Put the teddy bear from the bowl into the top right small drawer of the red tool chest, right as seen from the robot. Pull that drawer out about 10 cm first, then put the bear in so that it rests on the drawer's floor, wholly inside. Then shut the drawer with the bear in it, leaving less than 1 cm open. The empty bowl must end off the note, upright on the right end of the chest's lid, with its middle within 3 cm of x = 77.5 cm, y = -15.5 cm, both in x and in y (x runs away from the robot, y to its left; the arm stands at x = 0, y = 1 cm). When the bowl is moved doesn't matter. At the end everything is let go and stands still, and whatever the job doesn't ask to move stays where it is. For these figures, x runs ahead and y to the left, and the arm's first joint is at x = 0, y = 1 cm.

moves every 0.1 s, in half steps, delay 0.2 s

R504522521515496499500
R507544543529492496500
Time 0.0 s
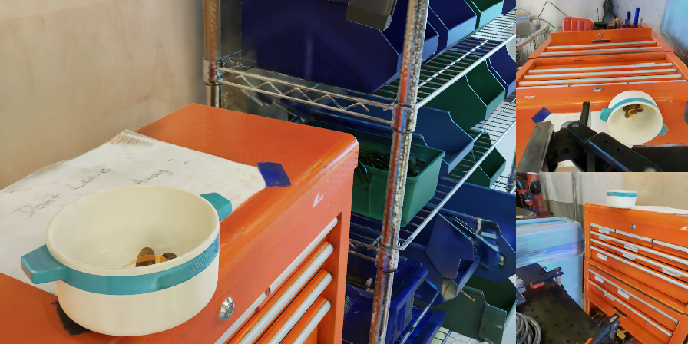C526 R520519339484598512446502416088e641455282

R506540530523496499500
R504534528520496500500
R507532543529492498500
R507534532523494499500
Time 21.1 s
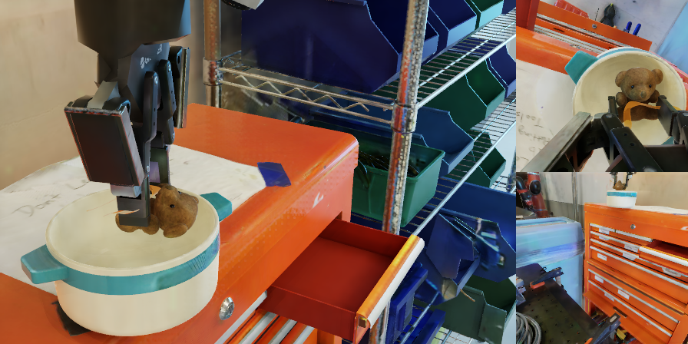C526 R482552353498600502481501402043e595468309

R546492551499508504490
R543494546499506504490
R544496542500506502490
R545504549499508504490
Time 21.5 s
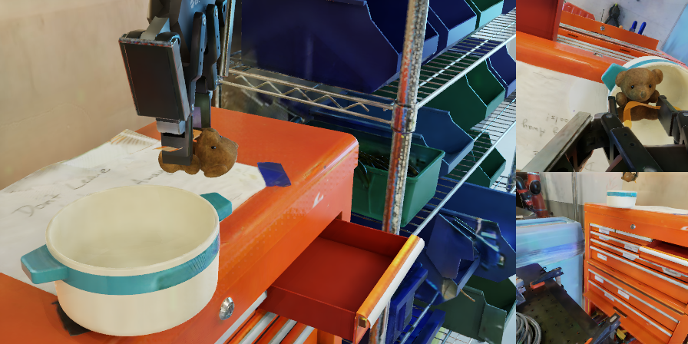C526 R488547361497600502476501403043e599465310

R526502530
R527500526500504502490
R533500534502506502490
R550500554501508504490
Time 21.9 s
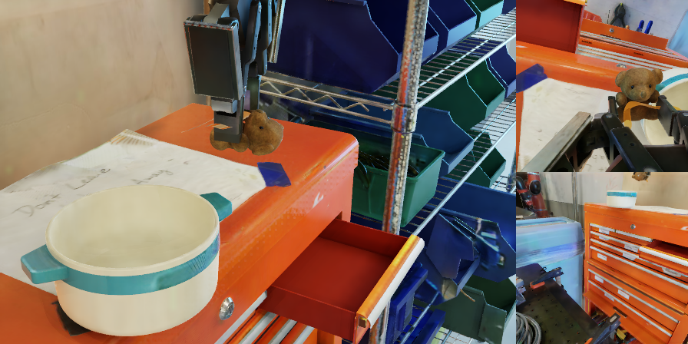C526 R497547371495600502471501404043e604463310

R532500534
R525500524500504502490
R531502536500506502490
R551502556502508502490
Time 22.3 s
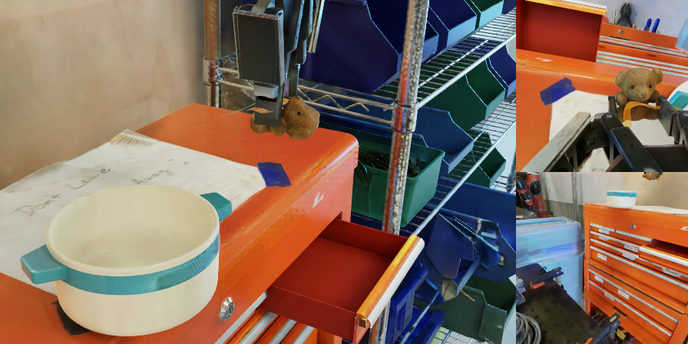C526 R505547379493600503467501406043e608462310

R530500533
R522502523499504504490
R531506536499506504490
R551508558499508504490
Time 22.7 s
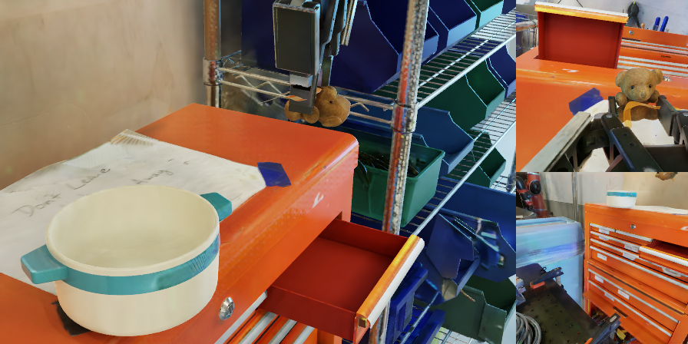C526 R513547388492600505462501407043e611461310

R528504531
R515520518500504502490
R521538525502506502490
R533552544501508504490
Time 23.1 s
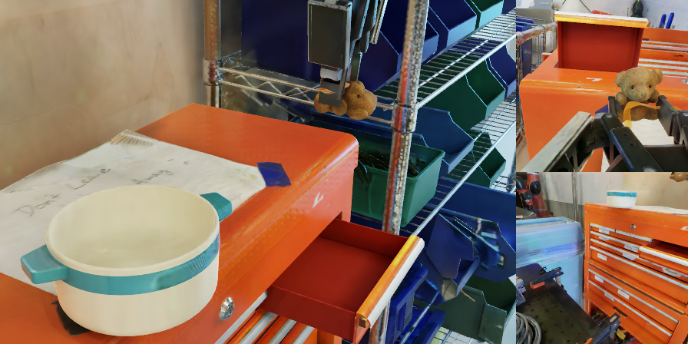C526 R520548396491599505458500409043e613461312

R520558531501506504490
R503564513
R499570506500502502490
R498540508
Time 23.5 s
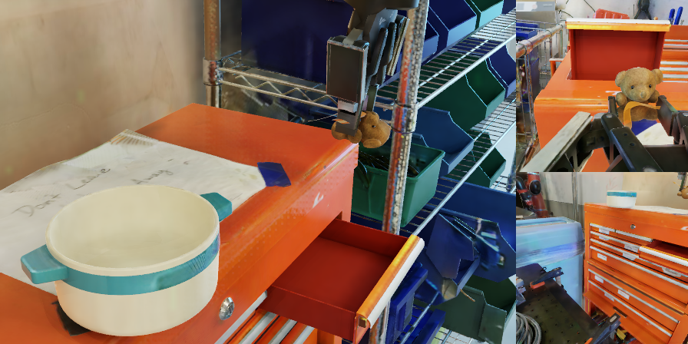C526 R525558403489599506453500412043e612461314

R497538505
R496548501500502502490
R495576503
R495548505
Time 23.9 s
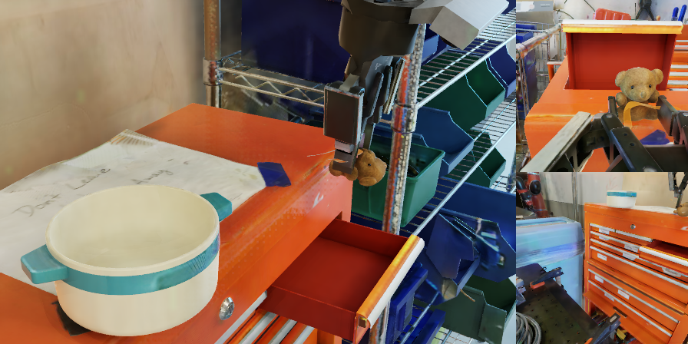C526 R525570403489599506452500412043e610463317

R495538503502502502490
R498546502
R497572503
R494566507
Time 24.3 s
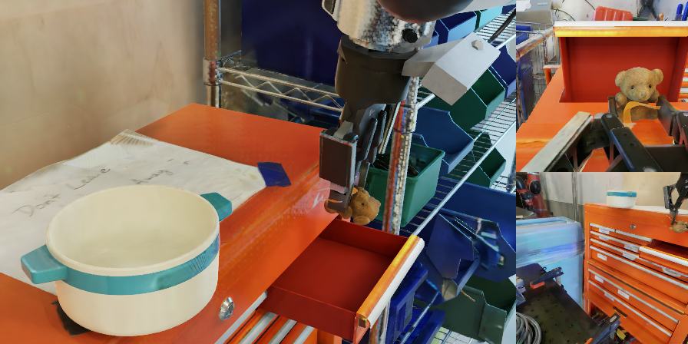C526 R525581404488599507451500413043e606466320

R493542505e475518511
R496530501e480512506
R494522501
R497522503
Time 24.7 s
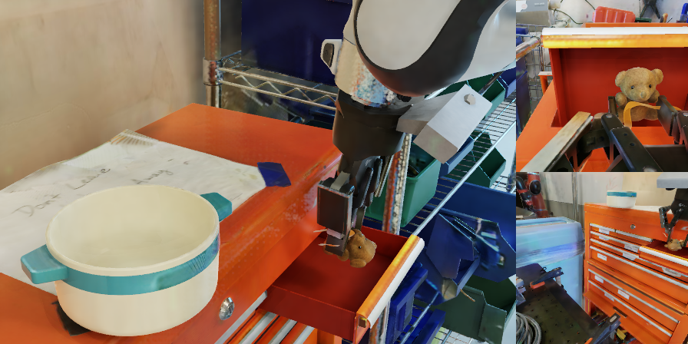C526 R524594404488599507450500413043e602470324

R499518504
R498518502
R496518501
R496514501
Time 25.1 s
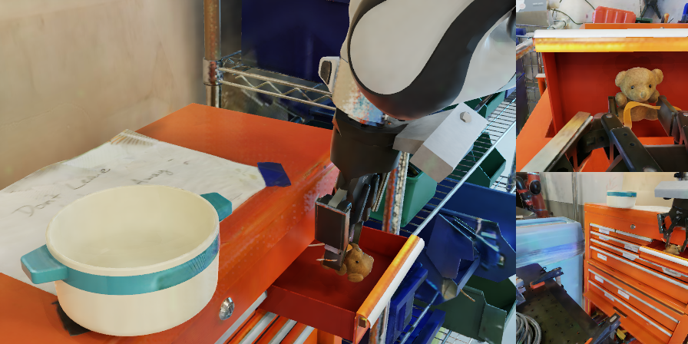C526 R524598405488599507450500413043e600471325

R496514501
R498514502
R498512502
R498506502
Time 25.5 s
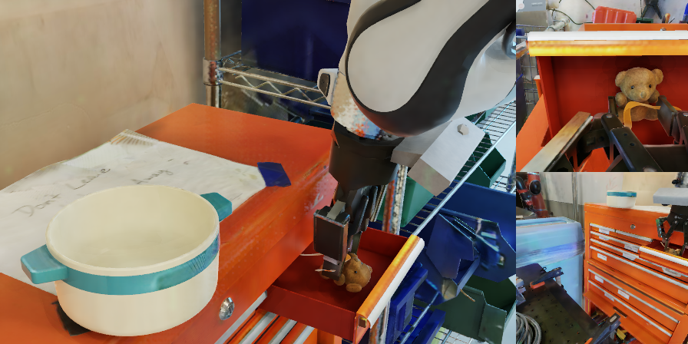C526 R524601405488599507450500413043e599472326

R498500502
R498500502
hold
hold
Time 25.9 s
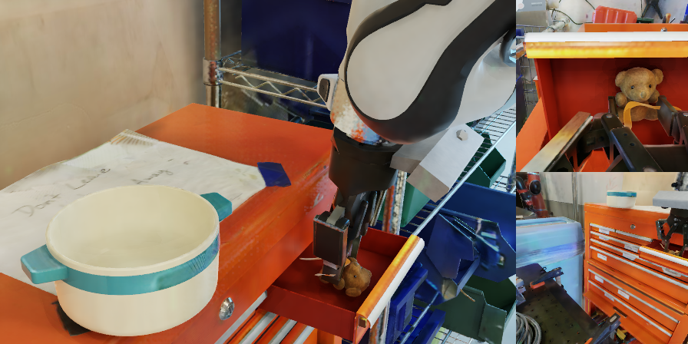C526 R524602405488599507450500413043e599473327

hold
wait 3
R498500500500502500515
R498500500500502500515
R500500500500500500515
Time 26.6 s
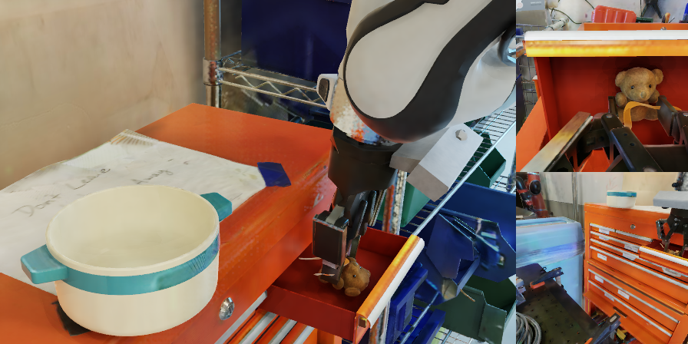C526 R524602405487599507451500413043e599473327

R500500500500500500509
hold
hold
hold
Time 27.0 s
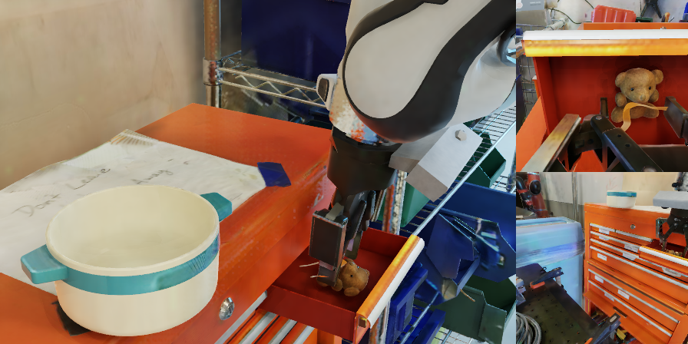C526 R524602405487599507450500413058e599472327

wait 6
R509464496
R519430490
R543436473503500505500
R560472462505500507500
R552508470505500507500
R544504475506500510500
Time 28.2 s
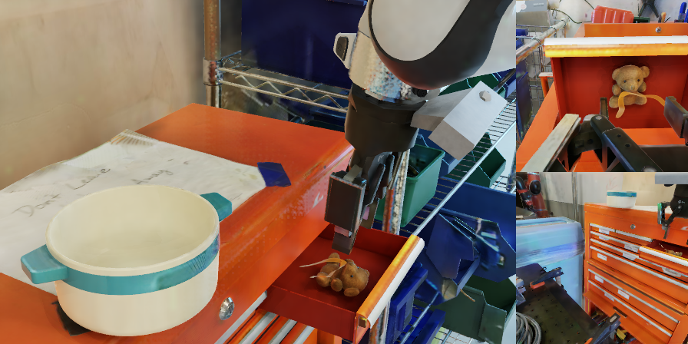C526 R527591403486599507450499414058e605467322

R547496471506498511500
R552500468506498510500
R545518473505500507500
R534534477504500509500
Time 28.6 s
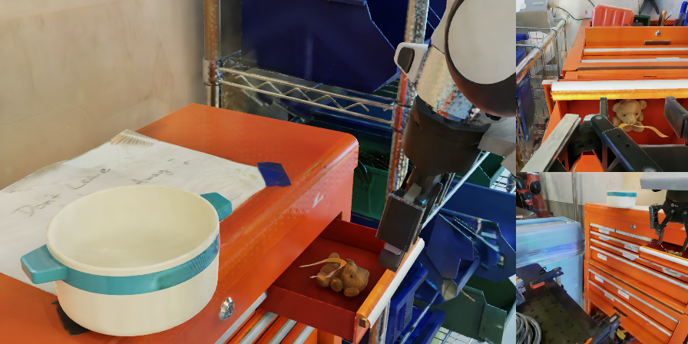C526 R540592396479597512450500414058e612462316

R519552488505500507500
R497554503
R459534520503498505500
R448510532506498510500
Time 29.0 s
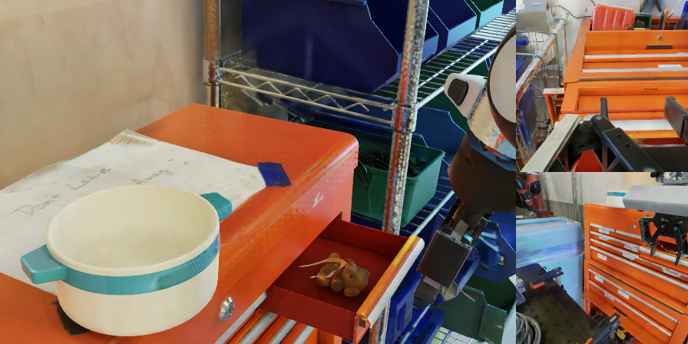C526 R546600392475596514449500414058e614461315

R448496534508500512500
R446496533508500512500
R441500534506500511500
R442500532506500511500
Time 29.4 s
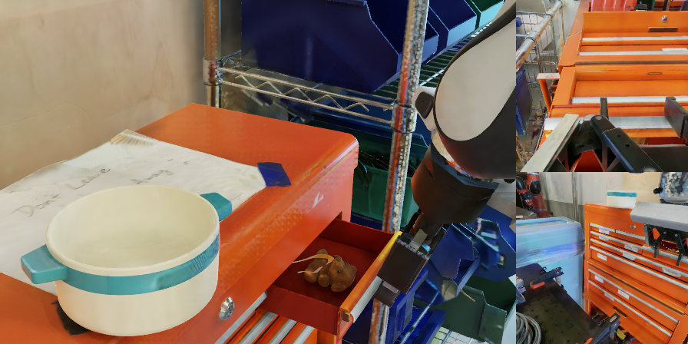C526 R536603398469593518450500414058e608466322

R448498530506500510500
R458498525506500510500
R465498519505498507500
R481498512
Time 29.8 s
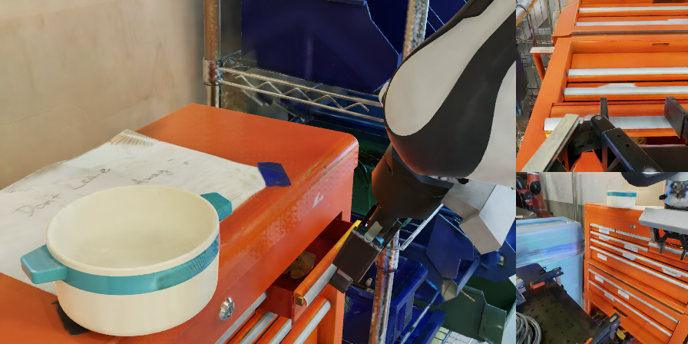C526 R525603404463590521450500414058e605470328

R483498511502500502500
R483498511503500505500
R479498514
R481498510
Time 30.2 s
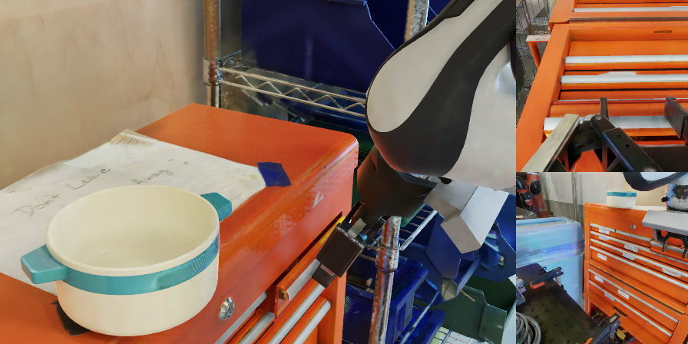C526 R521603406460589522450499413058e604472330

R486496509502500502500
R484496509
R484498509503500505500
R488498508
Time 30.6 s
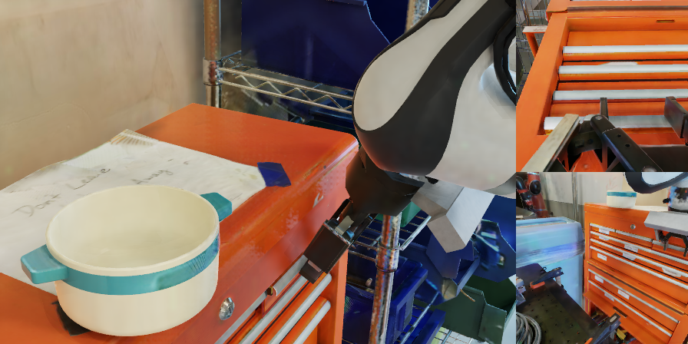C526 R518603408458588523450499413058e603474332

R495500505
R495498503
R495496503
R495496503
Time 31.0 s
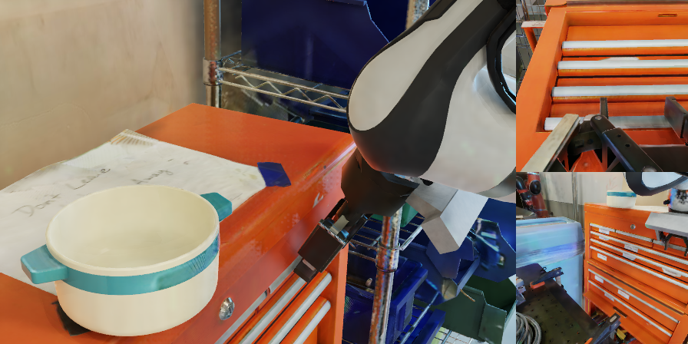C526 R517603409457587524450499413058e603474333

R495496503
R495496503
R495496503
R495496503
R516474481500500500482
R538450459500500500482
R530424437498496498485
R506418434499494496495
R474414441497494495500
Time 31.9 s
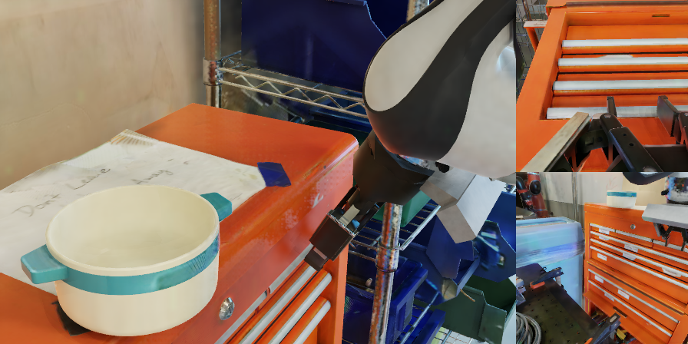C526 R520596404457587524450500413043e607470328

R476418443497494493500
R481418447497494493500
R481416447497494493500
R478418442497494493500
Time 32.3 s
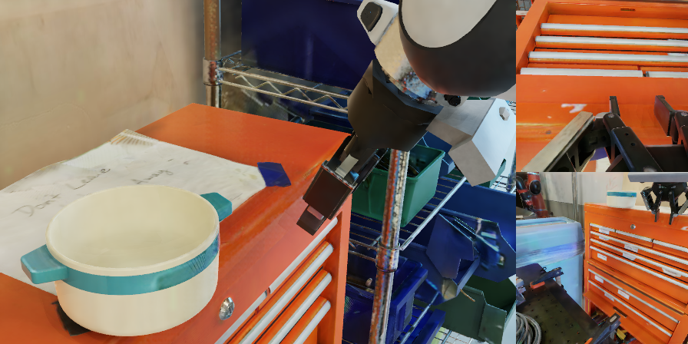C526 R514577392458588521455500411040e613461312

R477418446497494493500
R470426440497494493500
R466434433495494493500
R463460435497494493500
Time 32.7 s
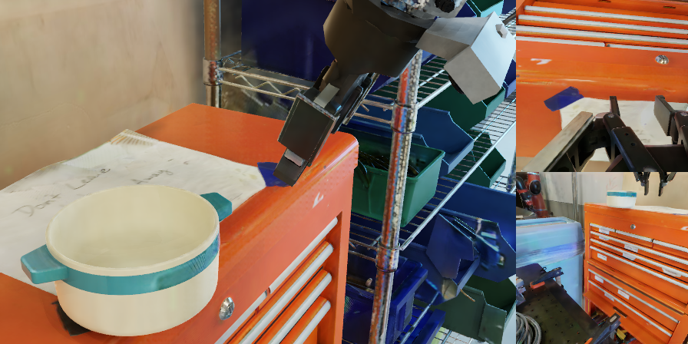C526 R509560382459589518459500409040e619457302

R469480444497494493500
R470492448499494494500
R482494469
R481500467499498496500
